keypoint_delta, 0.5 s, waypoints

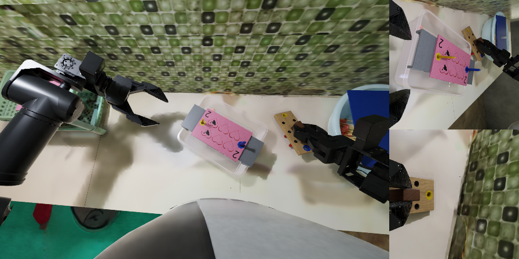R 348 541 150, -16 70 69, 97 0 22, 18. L -131 440 177, 82 50 -27, -32 0 -95, 74. Camera 607, -6 96 26, 100 6 0

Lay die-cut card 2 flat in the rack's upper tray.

R501470500517501504482501496 L500500500502500504499500496
